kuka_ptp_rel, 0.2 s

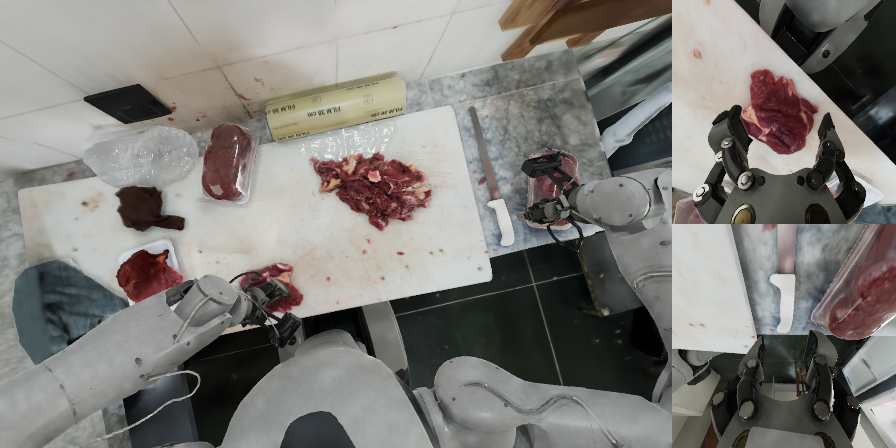R joints -57 26 52 -96 19 -8 76, 264 -577 107, 0 0 -100, 0 -100 0, 55. L joints 119 70 -118 -132 41 -31 7, 201 108 56, -24 -22 -95, -63 77 -2, 97. Camera 311 -92 782, 7 -2 -100, -25 -97 0

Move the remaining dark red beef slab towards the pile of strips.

R: GRIP(55.8)
L: PTP_REL {A1 0.88, A2 0.67, A3 -2.00, A4 -0.06, A5 -2.12, A6 0.08, A7 -1.97}
L: GRIP(97.0)
